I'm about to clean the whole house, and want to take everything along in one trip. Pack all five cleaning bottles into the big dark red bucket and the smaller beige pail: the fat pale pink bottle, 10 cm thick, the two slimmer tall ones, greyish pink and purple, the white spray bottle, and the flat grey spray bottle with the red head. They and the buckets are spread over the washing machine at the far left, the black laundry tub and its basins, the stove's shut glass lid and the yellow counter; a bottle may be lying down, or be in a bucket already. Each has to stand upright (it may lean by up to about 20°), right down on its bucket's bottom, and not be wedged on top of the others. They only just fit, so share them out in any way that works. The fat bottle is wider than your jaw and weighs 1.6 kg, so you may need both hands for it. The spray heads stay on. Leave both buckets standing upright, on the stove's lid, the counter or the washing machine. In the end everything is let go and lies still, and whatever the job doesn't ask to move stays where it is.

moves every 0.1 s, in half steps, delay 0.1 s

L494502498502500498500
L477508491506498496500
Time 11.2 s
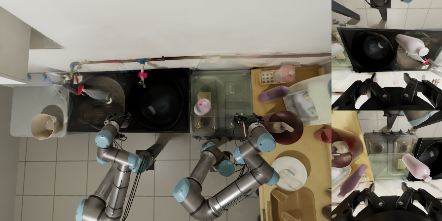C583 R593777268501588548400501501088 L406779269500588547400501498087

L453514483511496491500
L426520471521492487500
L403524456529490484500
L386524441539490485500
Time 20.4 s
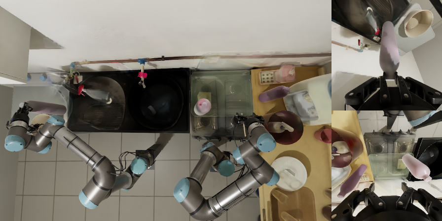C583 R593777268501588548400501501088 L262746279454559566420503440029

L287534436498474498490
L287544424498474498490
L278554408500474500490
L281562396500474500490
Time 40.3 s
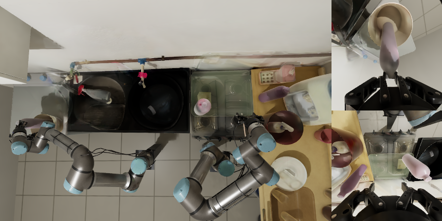C583 R593777268501588548400501501088 L205802254438560550438500422029

L502512500
L500512500
L500512500
L500512500
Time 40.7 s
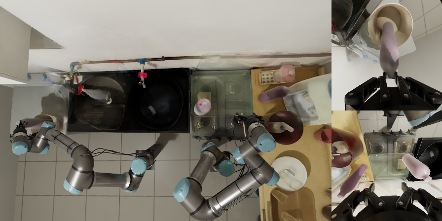C583 R593777268501588548400501501088 L205803254438560550438500422029

L500512500
L500510500
L500510500
L500510500
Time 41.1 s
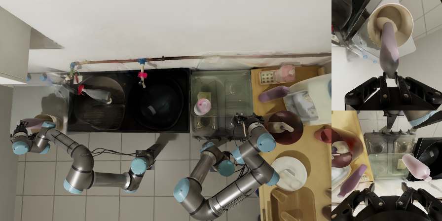C583 R593777268501588548400501501088 L205804254438560550438500422029

L500512500
L500514500
L500514500
L500514500
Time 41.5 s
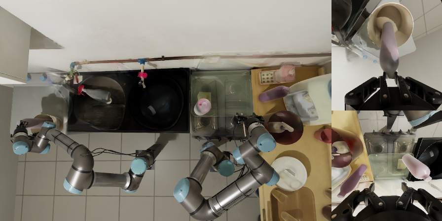C583 R593777268501588548400501501088 L205804254437559550438500422029

L502514500
L502514500
L502514500
L500500500500500500490
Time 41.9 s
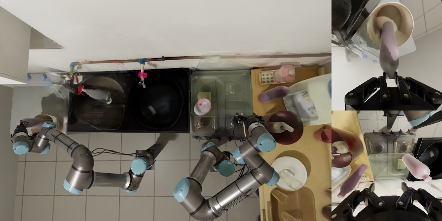C583 R593777268501588548400501501088 L205804254437559550438500422029

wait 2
L500496500
L500494500
L502494498
L502494498
L502494498
L502494498
L500494500500500500521
L500494500500500500521
L500494500500500500521
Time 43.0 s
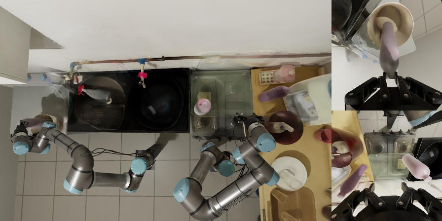C583 R593777268501588548400501501088 L205804254437559550438500422029

L500494500500500500521
L500494500500500502520
L500498500500500500505
hold
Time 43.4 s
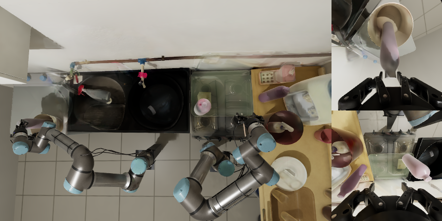C583 R593777268501588548400501501088 L205803254437559550437500422050

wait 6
L506478494
L513454489
L524412494
L532374502
L537368514500498502500
